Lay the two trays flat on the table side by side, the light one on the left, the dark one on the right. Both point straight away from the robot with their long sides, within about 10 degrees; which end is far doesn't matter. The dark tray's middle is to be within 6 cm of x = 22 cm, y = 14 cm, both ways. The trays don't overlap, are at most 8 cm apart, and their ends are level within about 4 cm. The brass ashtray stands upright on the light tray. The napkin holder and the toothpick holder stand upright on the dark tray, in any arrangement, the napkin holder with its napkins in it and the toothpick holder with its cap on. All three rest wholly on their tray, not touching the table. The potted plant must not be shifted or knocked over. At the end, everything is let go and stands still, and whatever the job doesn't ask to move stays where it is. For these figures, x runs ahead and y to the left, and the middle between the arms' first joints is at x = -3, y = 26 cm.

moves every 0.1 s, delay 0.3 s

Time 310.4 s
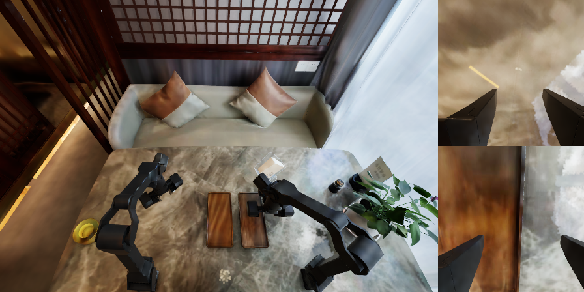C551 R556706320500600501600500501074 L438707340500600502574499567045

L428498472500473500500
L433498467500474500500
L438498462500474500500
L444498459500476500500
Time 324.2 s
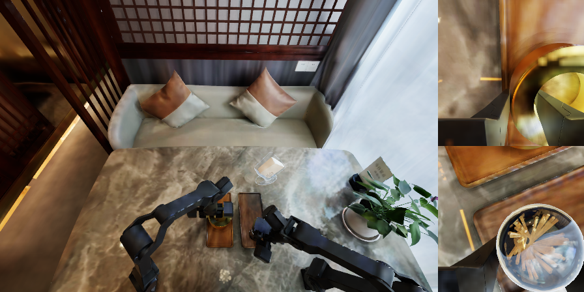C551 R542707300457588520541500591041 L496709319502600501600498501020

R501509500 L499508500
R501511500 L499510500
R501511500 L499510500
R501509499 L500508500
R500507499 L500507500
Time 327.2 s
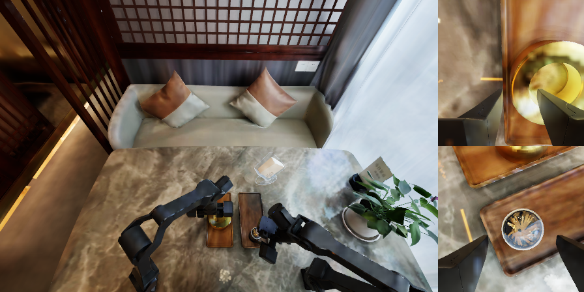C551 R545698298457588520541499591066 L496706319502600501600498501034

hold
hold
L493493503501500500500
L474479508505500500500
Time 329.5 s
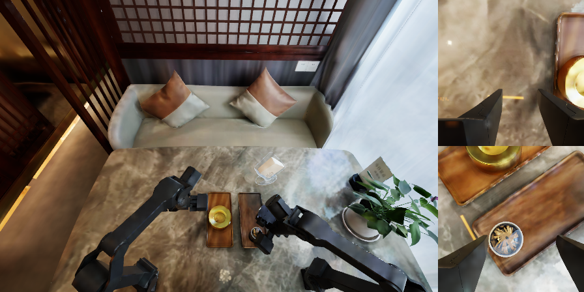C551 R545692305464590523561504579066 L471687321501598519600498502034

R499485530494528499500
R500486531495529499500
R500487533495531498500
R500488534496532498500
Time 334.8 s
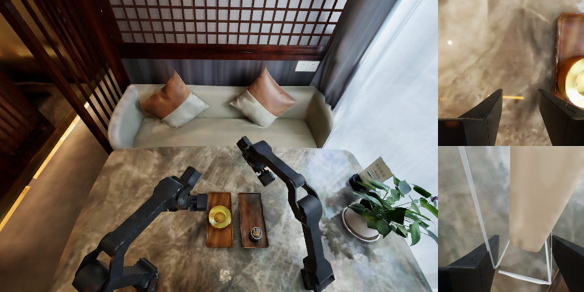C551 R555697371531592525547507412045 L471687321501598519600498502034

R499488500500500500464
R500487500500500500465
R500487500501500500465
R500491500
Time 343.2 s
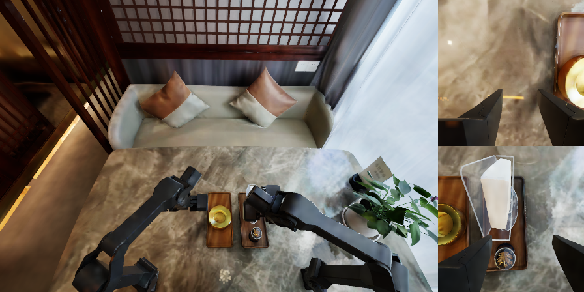C551 R548669312504591542600497497058 L471687321501598519600498502034

done
